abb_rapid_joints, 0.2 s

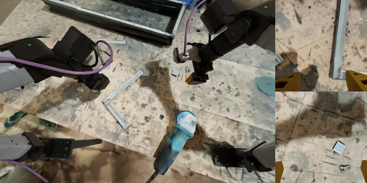R joints 29 106 95 -67 -19 -65, 320 -166 156, 1 37 -93, 99 9 5, 93. L joints -40 91 72 -50 0 -1, 278 171 134, 27 -22 -94, -62 -79 1, 51. Camera 64 2 577, 34 3 -94, 4 -100 -2
T_ROB_R: MoveAbsJ [28.5,106.5,95.0,-66.9,-18.7,-65.4], vmax, fine, tool0;
T_ROB_R: g_MoveTo 92.6;
T_ROB_L: MoveAbsJ [-39.5,91.3,72.0,-50.3,0.0,-1.3], vmax, fine, tool0;
T_ROB_L: g_MoveTo 51.4;

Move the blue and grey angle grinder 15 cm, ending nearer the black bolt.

T_ROB_R: MoveAbsJ [32.3,99.5,89.3,-71.7,-16.9,-71.7], vmax, fine, tool0;
T_ROB_R: g_MoveTo 92.7;
T_ROB_L: MoveAbsJ [-33.5,86.7,69.1,-53.1,0.5,1.5], vmax, fine, tool0;
T_ROB_L: g_MoveTo 51.9;
